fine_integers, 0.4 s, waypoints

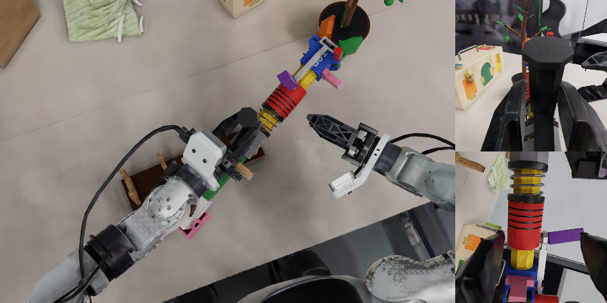R 284 -157 198, 77 64 -8, -15 30 94, 62. L 302 -51 240, 47 -88 3, -88 -47 1, 22. Camera 66 65 940, 28 -10 -96, -33 -94 0
28447,-15692,19815,5083,18042,14222,6222,30198,-5126,24047,15351,-9071,15712,2183

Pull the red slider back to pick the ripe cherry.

28214,-15671,19277,5285,18344,14055,6156,30200,-5112,23987,15336,-9037,15669,0
